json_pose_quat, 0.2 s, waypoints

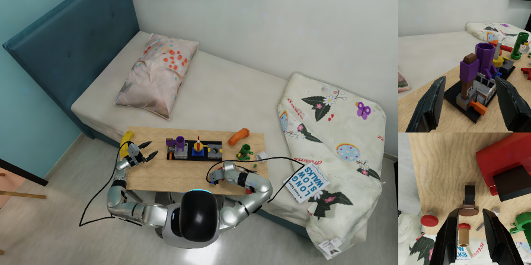R 241 -191 145, 6 -26 -96, 98 22 0, 29. L 328 221 263, 67 -74 0, -74 -67 0, 59. Camera -105 -14 1226, 48 1 -87, 6 -100 2
{"right": {"position": [0.241, -0.191, 0.145], "rotation": [0.105, 0.618, 0.774, -0.085], "gripper": 0.029}, "left": {"position": [0.328, 0.221, 0.263], "rotation": [0.288, 0.648, -0.286, 0.644], "gripper": 0.059}}

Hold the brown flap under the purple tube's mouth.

{"right": {"position": [0.242, -0.197, 0.128], "rotation": [0.108, 0.622, 0.770, -0.088], "gripper": 0.028}, "left": {"gripper": 0.060}}
